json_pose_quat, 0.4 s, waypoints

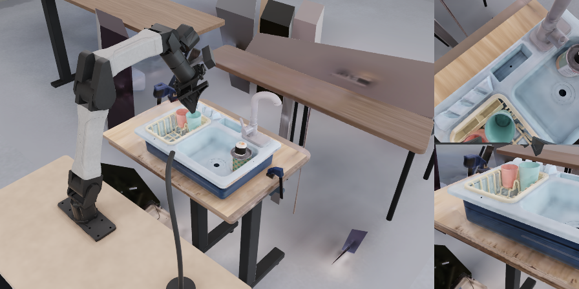R 414 -9 166, 40 -32 -86, -65 -76 -2, 65. Camera -373 -860 881, 58 55 -60, 69 -73 0
{"arm": {"position": [0.414, -0.009, 0.166], "rotation": [0.082, 0.904, -0.336, 0.249], "gripper": 0.065}}

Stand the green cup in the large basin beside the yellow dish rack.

{"arm": {"position": [0.404, 0.021, 0.165], "rotation": [0.112, 0.877, -0.406, 0.229], "gripper": 0.064}}
